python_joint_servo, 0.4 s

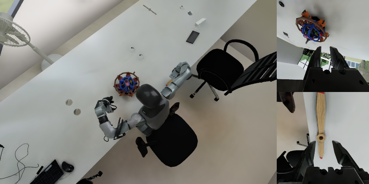R joints 2 -101 46 28 4 -41 27, 97 -416 51, 4 2 -100, 100 5 4, 44. L joints -96 96 -70 -4 74 -63 19, 286 167 201, 36 -55 -75, 51 79 -33, 22. Camera -76 196 1235, 23 -20 -95, -68 -74 -1
right.servo_j([0.026, -1.762, 0.799, 0.484, 0.075, -0.716, 0.463])
right.gripper.move(0.044)
left.servo_j([-1.669, 1.670, -1.226, -0.075, 1.299, -1.093, 0.336])
left.gripper.move(0.022)

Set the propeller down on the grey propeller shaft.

right.servo_j([0.023, -1.752, 0.812, 0.517, 0.070, -0.732, 0.482])
left.servo_j([-1.668, 1.670, -1.226, -0.075, 1.299, -1.092, 0.334])
